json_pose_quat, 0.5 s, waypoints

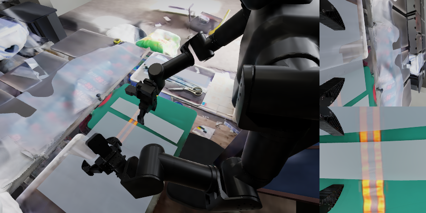R 390 19 18, 3 0 -100, -19 -98 -1, 105. L 480 334 166, 79 -22 -57, -28 -96 -1, 105. Camera 146 478 799, 21 -57 -79, -94 -35 1
{"right": {"position": [0.390, 0.019, 0.018], "rotation": [0.004, -0.995, 0.095, -0.013], "gripper": 0.105}, "left": {"position": [0.480, 0.334, 0.166], "rotation": [0.060, 0.877, -0.127, 0.460], "gripper": 0.105}}

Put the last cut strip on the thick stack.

{"right": {"position": [0.389, 0.018, -0.012], "rotation": [0.000, -0.996, 0.093, -0.012]}}
